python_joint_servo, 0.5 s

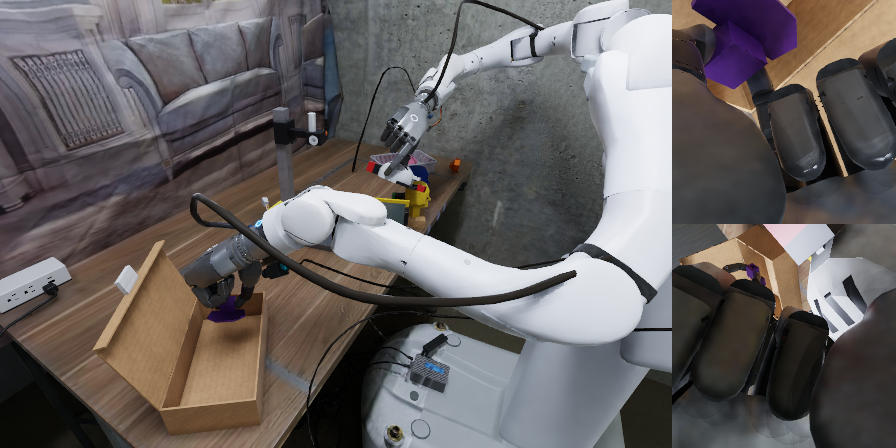R joints 23 -68 -95 -125 -57 28 -11, 396 32 216, 38 34 -86, -2 -93 -38, 69, tips -52 -122 237, -51 -209 237, -13 -141 136, 7 -140 130, 21 -146 122. L joints 66 42 -10 -109 59 19 -44, 515 497 87, -4 10 -99, 79 61 3, 23, tips -58 154 218, -59 187 219, -25 149 130, -6 151 126, 10 156 118. Camera 98 807 546, 44 -74 -51, -86 -51 0
right.servo_j([0.399, -1.186, -1.665, -2.188, -0.995, 0.483, -0.197])
right.gripper.move(0.069)
right.move_thumb(-0.052, -0.122, 0.237)
right.move_index(-0.051, -0.209, 0.237)
right.move_middle(-0.013, -0.141, 0.136)
right.move_ring(0.007, -0.140, 0.130)
right.move_little(0.021, -0.146, 0.122)
left.servo_j([1.152, 0.730, -0.182, -1.898, 1.032, 0.325, -0.767])
left.gripper.move(0.023)
left.move_thumb(-0.058, 0.154, 0.218)
left.move_index(-0.059, 0.187, 0.219)
left.move_middle(-0.025, 0.149, 0.130)
left.move_ring(-0.006, 0.151, 0.126)
left.move_little(0.010, 0.156, 0.118)

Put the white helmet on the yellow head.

right.servo_j([0.524, -1.106, -1.661, -1.940, -1.174, 0.879, -0.449])
right.gripper.move(0.026)
right.move_thumb(-0.052, -0.121, 0.237)
left.servo_j([1.135, 0.692, -0.110, -1.762, 1.030, 0.298, -0.627])
left.gripper.move(0.016)
left.move_index(-0.059, 0.186, 0.219)
